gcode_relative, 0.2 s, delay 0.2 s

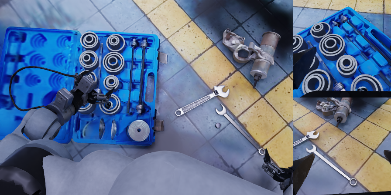R 300 -341 236, 78 20 -59, 26 -97 2, 101. L 301 310 225, 77 -20 -60, -27 -96 -3, 100. Camera 94 58 1203, 20 9 -98, 39 -92 0

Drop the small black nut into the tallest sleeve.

T2 G91 G1 X1.9 Y-27.7 Z-6.7 A-0.1 B0.2 C-0.3 S83.1
